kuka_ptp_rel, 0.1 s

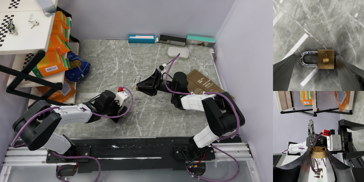R joints 21 89 31 55 -51 90, 271 -38 202, 31 95 -4, -2 -3 -100, 29. L joints -44 83 29 7 2 4, 228 78 21, 47 -51 -72, -75 -66 -1, 80. Camera -202 26 943, 51 -5 -86, -3 -100 4

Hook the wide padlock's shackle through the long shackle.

R: GRIP(0.0)
L: PTP_REL {A1 -0.06, A2 -0.12, A3 0.03, A4 -0.05, A5 -0.05, A6 -0.04}
